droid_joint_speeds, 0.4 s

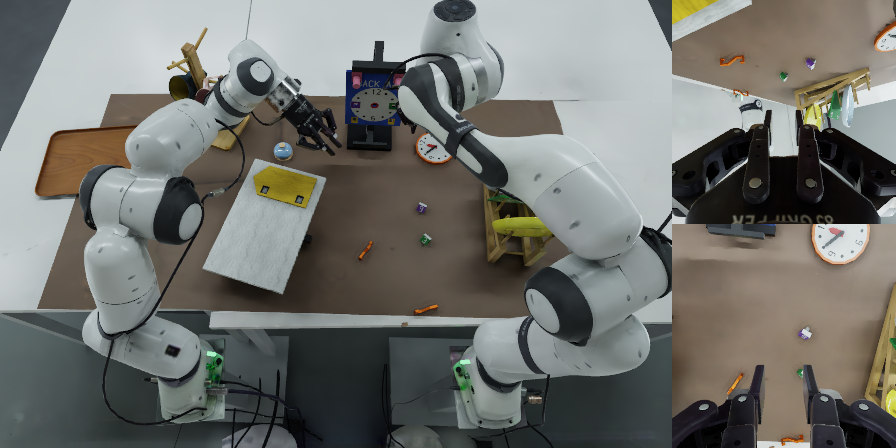R joints -3 -8 26 -101 0 99 22, 492 -192 343, 9 -1 -100, 5 -100 2, 30. L joints -24 23 -3 -89 -51 95 -57, 522 18 218, -42 -69 -60, 80 -59 12, 26. Camera -168 -4 1145, 44 1 -90, 2 -100 0

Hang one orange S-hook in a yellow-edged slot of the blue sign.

[0.03, -0.36, -0.30, -0.47, 0.08, -0.07, -0.48, 0.66, -0.35, -0.09, -0.08, -0.13, 0.59, 0.16, 0.19, 0.70]
